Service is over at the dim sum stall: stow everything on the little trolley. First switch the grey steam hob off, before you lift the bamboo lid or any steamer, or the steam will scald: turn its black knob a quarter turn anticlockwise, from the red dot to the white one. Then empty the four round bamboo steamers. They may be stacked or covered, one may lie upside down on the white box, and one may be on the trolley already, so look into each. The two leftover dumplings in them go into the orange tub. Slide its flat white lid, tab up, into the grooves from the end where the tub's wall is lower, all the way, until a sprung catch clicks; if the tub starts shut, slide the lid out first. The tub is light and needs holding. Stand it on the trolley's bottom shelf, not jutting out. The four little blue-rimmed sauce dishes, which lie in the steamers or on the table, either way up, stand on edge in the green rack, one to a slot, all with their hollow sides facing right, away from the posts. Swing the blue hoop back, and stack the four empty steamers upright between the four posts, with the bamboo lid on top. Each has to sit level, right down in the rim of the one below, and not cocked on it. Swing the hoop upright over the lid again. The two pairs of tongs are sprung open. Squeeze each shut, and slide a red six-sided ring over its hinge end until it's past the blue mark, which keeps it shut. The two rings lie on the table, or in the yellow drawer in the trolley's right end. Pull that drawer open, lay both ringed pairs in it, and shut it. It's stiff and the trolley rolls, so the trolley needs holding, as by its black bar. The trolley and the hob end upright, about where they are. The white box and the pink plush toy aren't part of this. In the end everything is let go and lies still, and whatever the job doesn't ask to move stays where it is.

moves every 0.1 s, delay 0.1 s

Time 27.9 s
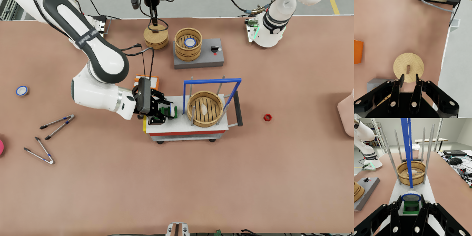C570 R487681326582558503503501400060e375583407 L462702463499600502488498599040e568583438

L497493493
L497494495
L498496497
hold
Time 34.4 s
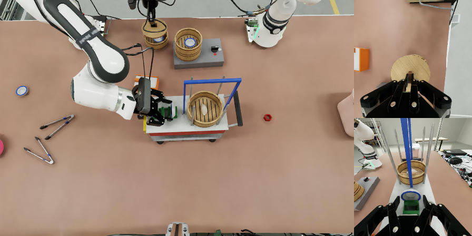C570 R487682326581559503503501400074e376582407 L461699457499600499499501600012e569583437

L518471488
L520473486
L523474485
L521479488
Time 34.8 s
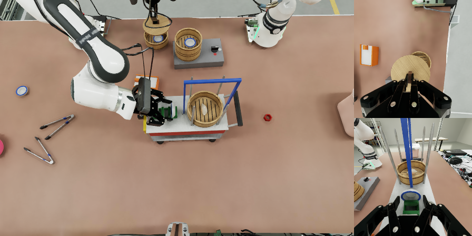C570 R487682326581559503503501400074e376582407 L465689451499600499499501600012e577577438

R496492500 L524480483
R491485500 L527480480
R484472503500499501500 L531483477
R478463507500498502500 L534485475
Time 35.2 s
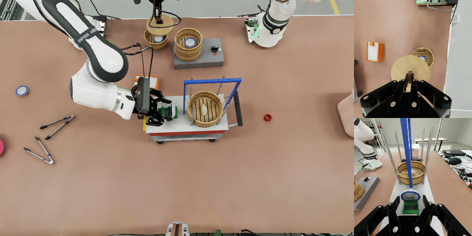C570 R486680326581559503503500400074e375581408 L471683445499600499499501600012e583572440

R481468508501498502500 L527489482
R484468518501497506500 L524492485
R487469526502494510500 L521494488
R490467532502493513500 L521495487
